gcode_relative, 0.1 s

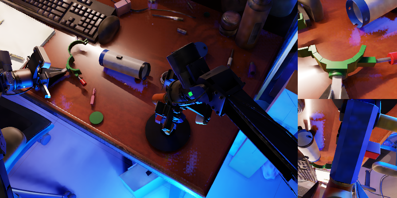R 385 -6 184, 33 43 -84, -93 30 -21, 40. L 568 316 19, 47 -79 -40, -86 -51 -1, 10. Camera 2 -4 879, 48 4 -88, 2 -100 -3

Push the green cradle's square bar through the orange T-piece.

T1 G91 G1 X-2.1 Y-2.3 Z5.1 A0.0 B0.0 C0.0 S40.9
T2 G91 G1 X-0.7 Y-0.2 Z6.4 A0.0 B0.0 C0.0 S0.0
